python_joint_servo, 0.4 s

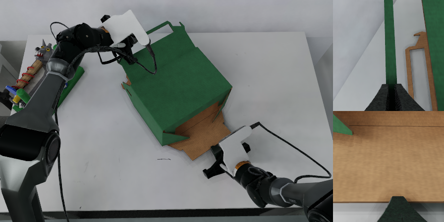R joints 33 96 -15 1 -34 -2, 264 -127 14, 63 41 -65, 55 -84 0, 0. L joints -13 119 -107 -33 44 67, 538 103 170, 55 -43 -71, -79 -54 -29, 9. Camera 4 -3 850, 42 1 -91, 0 -100 -1
right.servo_j([0.571, 1.679, -0.263, 0.020, -0.602, -0.039])
right.gripper.move(0.000)
left.servo_j([-0.220, 2.082, -1.861, -0.571, 0.767, 1.175])
left.gripper.move(0.009)

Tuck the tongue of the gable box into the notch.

right.servo_j([0.563, 1.615, -0.276, 0.003, -0.689, -0.038])
left.gripper.move(0.000)
